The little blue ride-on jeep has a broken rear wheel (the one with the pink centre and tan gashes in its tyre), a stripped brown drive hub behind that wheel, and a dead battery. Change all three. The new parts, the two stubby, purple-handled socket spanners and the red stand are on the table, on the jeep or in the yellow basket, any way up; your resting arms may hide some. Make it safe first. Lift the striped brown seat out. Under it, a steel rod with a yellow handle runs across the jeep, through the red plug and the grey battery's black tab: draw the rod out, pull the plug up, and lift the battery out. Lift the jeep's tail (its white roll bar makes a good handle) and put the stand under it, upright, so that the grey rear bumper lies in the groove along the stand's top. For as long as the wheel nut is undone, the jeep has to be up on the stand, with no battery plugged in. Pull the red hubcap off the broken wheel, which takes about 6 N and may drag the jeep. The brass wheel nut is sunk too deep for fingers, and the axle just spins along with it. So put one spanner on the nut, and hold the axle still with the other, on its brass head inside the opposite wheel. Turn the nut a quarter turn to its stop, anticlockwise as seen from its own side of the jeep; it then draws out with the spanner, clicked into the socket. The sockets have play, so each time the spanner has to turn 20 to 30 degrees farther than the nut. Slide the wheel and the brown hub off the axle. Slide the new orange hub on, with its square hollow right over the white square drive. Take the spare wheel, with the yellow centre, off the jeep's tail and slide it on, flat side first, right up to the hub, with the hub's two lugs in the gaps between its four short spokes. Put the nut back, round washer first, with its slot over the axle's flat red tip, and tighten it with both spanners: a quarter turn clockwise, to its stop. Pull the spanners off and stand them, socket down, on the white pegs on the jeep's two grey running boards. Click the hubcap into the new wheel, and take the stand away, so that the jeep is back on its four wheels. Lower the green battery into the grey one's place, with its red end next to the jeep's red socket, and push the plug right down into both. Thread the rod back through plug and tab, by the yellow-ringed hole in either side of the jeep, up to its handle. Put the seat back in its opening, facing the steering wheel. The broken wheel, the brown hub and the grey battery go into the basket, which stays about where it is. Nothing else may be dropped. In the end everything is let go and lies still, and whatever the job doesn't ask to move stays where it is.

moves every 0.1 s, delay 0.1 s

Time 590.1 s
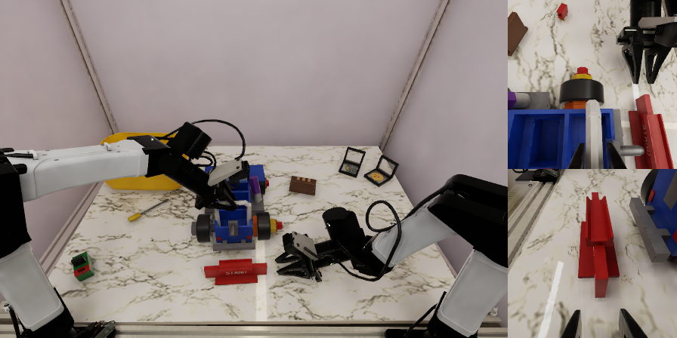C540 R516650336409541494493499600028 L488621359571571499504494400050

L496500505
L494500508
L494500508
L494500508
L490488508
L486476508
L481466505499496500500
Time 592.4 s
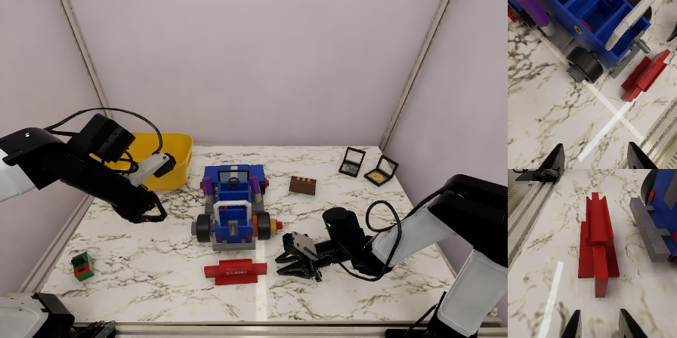C540 R516650336409541494493499600028 L442609342539588528577486437051

L450513488496467507500
L450514489497466506500
L450516489497466506500
L451517489498466506500
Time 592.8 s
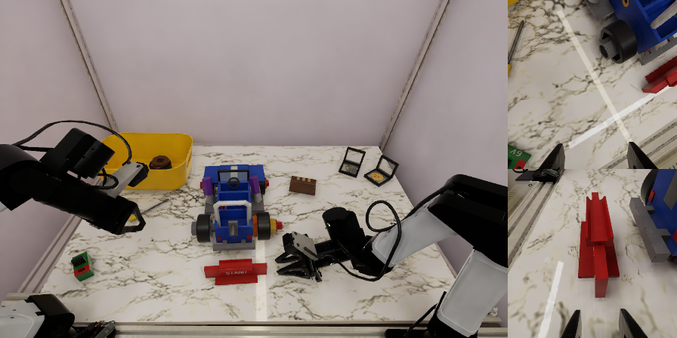C540 R516650336409541494493499600028 L430613338525590535592489461051

L452517489499466506500
L453517490500466506500
L453517490501466505500
L454518491501466505500
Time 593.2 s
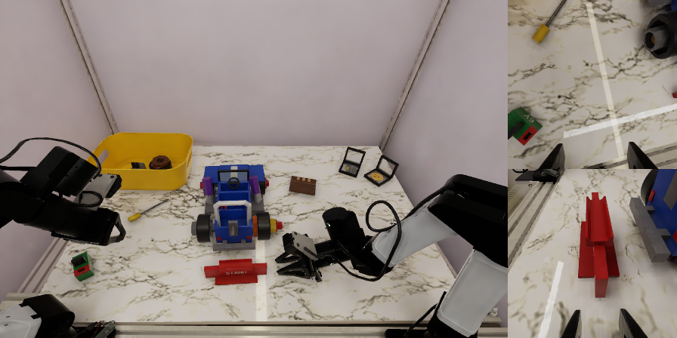C540 R516650336409541494493499600028 L418618333511591540599493488051

L455518491502467505500
L457519492502467506500
L458520492502467506500
L459520493502467506500
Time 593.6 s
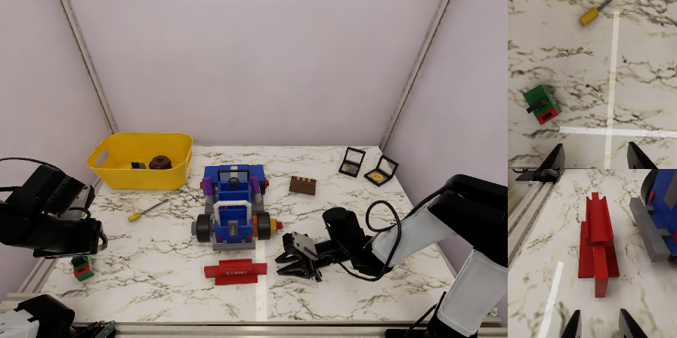C540 R516650336409541494493499600028 L408624330497590543599496516051

L460520494503468506500
L470511497504476505500
L473510499505478504500
L476508502506480504500
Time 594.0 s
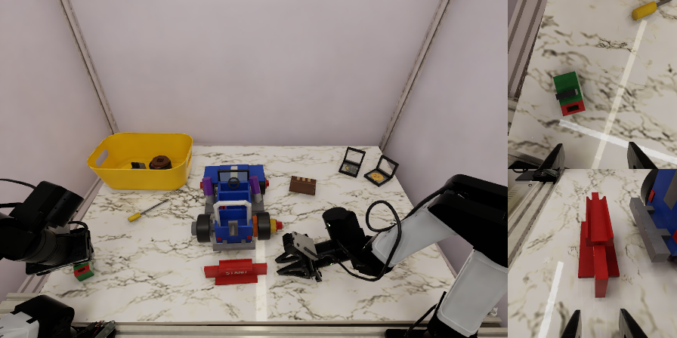C540 R516650336409541494493499600028 L400630327485590541593499536051

L478509502505482504500
L481508504505485503500
L484506506505488503500
L485506506505489503500
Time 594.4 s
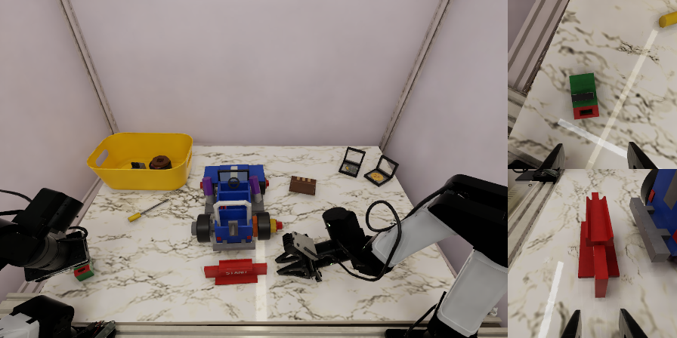C540 R516650336409541494493499600028 L396634327477589540587500549051

L488504506504491503500
L490503507504493502500
L490503507504494502500
L490504507503495502500
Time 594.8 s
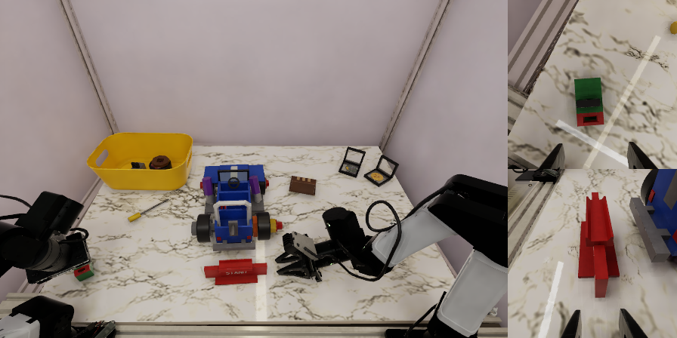C540 R516650336409541494493499600028 L394636328475588540585500553051

L491503507502496502500
L492502506502497502500
L494501505502498502500
L495501504
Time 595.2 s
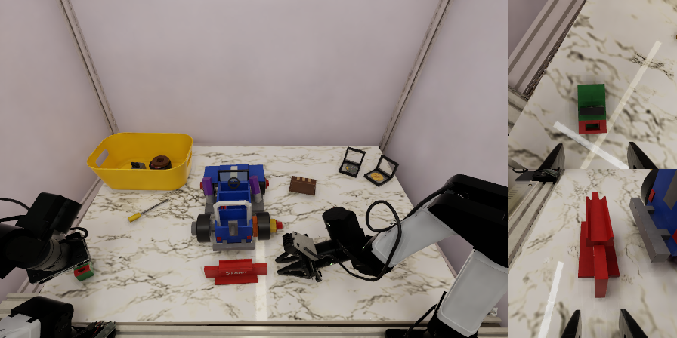C540 R516650336409541494493499600028 L393637329474588541583499555051

L496500503
L496499503
L496499502
L495499502
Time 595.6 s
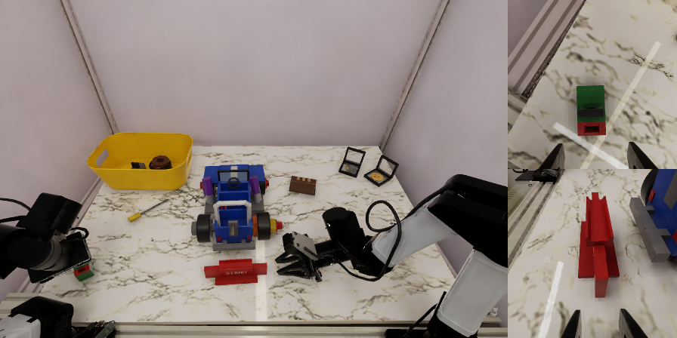C540 R516650336409541494493499600028 L393637329474587541584499555051

L495499501
L495499501
L495499502
L495499502
L495499501
L496499502
L495499501
L495499501
L495499501
L495499501
L495499501
L495499501
L495499501
L495499501
L496499502
L497499502
L498500501
L498500501
